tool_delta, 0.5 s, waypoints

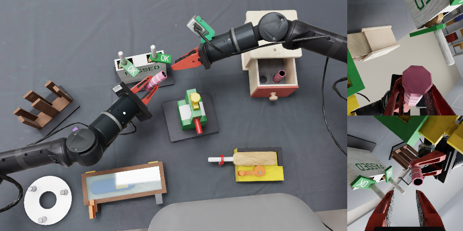R 15 704 286, -89 41 -18, -20 -73 -66, 34. L -54 722 243, 57 35 75, -62 -41 66, 20. Camera 921, 0 98 22, 100 0 0

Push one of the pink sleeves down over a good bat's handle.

R500500500500500500501 L459538499492479550480
